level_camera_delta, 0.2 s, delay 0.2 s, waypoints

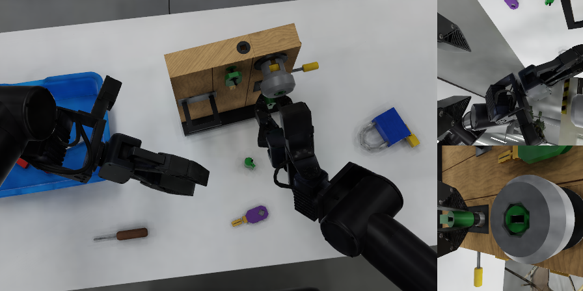R 101 1030 320, -20 57 80, 97 0 25, 22. L -35 903 136, 91 35 -24, 38 -92 12, 61. Camera 1178, 0 98 22, 100 0 0

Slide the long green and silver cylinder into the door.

R499500508499500501478 L500500500500500500501
